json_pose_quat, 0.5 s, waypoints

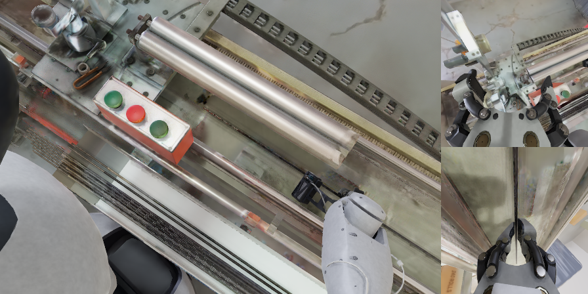R 519 -311 32, 39 6 -92, 91 12 40, 5. L 456 348 408, 77 -23 -59, -26 -97 3, 121. Camera 186 -206 1052, 22 20 -96, 67 -74 0
{"right": {"position": [0.519, -0.311, 0.032], "rotation": [0.129, 0.645, 0.737, 0.156], "gripper": 0.005}, "left": {"position": [0.456, 0.348, 0.408], "rotation": [0.073, 0.886, -0.108, 0.445], "gripper": 0.121}}

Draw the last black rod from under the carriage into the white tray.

{"right": {"position": [0.524, -0.342, 0.036], "rotation": [0.133, 0.640, 0.741, 0.152], "gripper": 0.000}}
